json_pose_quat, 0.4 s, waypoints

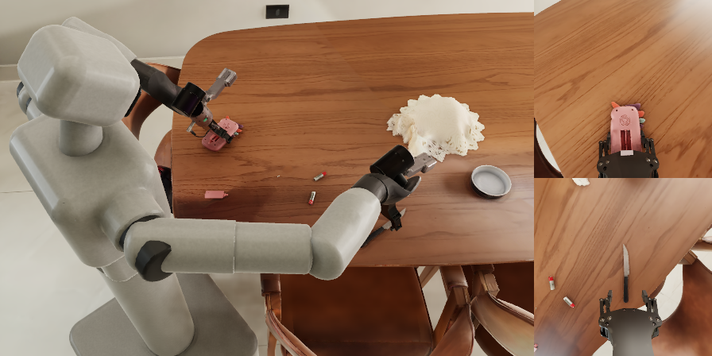R 564 -313 87, 18 0 -98, -3 -100 0, 69. L 421 242 19, 39 12 -91, 29 -96 0, 67. Camera -85 -644 1162, 37 46 -81, 78 -62 0
{"right": {"position": [0.564, -0.313, 0.087], "rotation": [0.001, 0.996, -0.015, 0.089], "gripper": 0.069}, "left": {"position": [0.421, 0.242, 0.019], "rotation": [0.031, -0.967, -0.143, -0.209], "gripper": 0.067}}

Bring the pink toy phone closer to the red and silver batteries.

{"right": {"rotation": [0.001, 0.996, -0.015, 0.090], "gripper": 0.070}, "left": {"position": [0.420, 0.233, 0.045], "rotation": [0.019, -0.974, -0.087, -0.210], "gripper": 0.056}}
